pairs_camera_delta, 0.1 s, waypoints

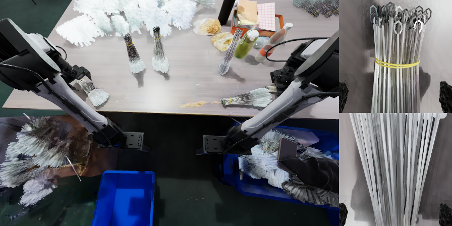R 587 -137 621, 40 36 84, -4 92 -38, 89. L -496 -167 655, -4 33 94, 61 -74 29, 90. Camera 560, -2 -37 -93

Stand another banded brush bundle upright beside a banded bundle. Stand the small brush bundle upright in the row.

R: position x=+0 y=+1 z=+2 rotation rx=+0.1 ry=-0.4 rz=-0.2 grip=-40 | L: position x=+1 y=+6 z=+8 rotation rx=+0.3 ry=-0.1 rz=-0.4 grip=-40
